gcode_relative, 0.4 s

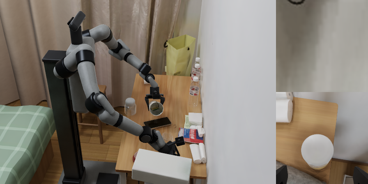R 551 -336 94, 70 8 -71, 13 -99 1, 64. L 405 57 106, 7 -49 -87, -99 -15 1, 70. Camera 474 -1535 1319, -9 82 -56, 99 11 0

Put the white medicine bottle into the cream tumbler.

T1 G91 G1 X4.3 Y-1.2 Z-6.0 A0.0 B0.0 C0.0 S65.1
T2 G91 G1 X0.0 Y0.0 Z0.0 A0.0 B0.0 C0.0 S29.9
